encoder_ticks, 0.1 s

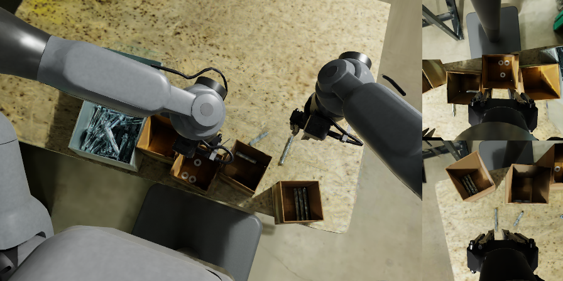R joints 78 63 -129 101 9 39 -41, 450 -205 148, -1 0 -100, 9 100 0, 21. L joints 119 70 -90 -116 -12 -13 63, 337 20 163, 1 0 -100, 11 99 0, 41. Camera 138 -72 1000, 25 9 -96, 33 -95 0
2936,2765,579,3198,2148,2495,1581,21,3402,2841,1025,733,1911,1900,2761,41

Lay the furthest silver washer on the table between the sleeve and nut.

2936,2765,579,3198,2148,2495,1581,21,3403,2839,1027,722,1913,1908,2758,42
